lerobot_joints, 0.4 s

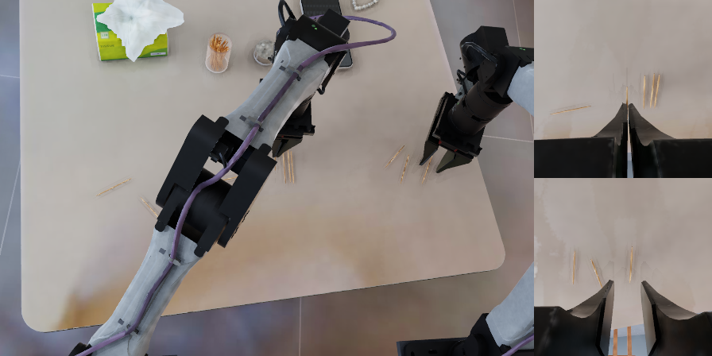R joints -1 116 86 -61 0 27, 340 -273 33, -4 0 -100, -48 -88 2, 27. L joints -35 141 128 -76 0 -31, 358 10 36, 0 0 -100, -7 -100 0, 1. Camera 0 203 859, 34 -19 -92, -7 -98 18
{"right_j1.pos": -1.5, "right_j2.pos": 116.5, "right_j3.pos": 85.7, "right_j4.pos": -61.1, "right_j5.pos": 0.2, "right_j6.pos": 27.0, "right_grip.pos": 32, "left_j1.pos": -34.7, "left_j2.pos": 141.2, "left_j3.pos": 127.9, "left_j4.pos": -76.4, "left_j5.pos": -0.2, "left_j6.pos": -30.8, "left_grip.pos": 2}

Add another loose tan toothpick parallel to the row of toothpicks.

{"right_j1.pos": -2.3, "right_j2.pos": 116.6, "right_j3.pos": 82.9, "right_j4.pos": -56.7, "right_j5.pos": 0.2, "right_j6.pos": 26.6, "right_grip.pos": 32, "left_j1.pos": -36.3, "left_j2.pos": 142.4, "left_j3.pos": 127.1, "left_j4.pos": -75.5, "left_j5.pos": -0.1, "left_j6.pos": -36.1, "left_grip.pos": 0}
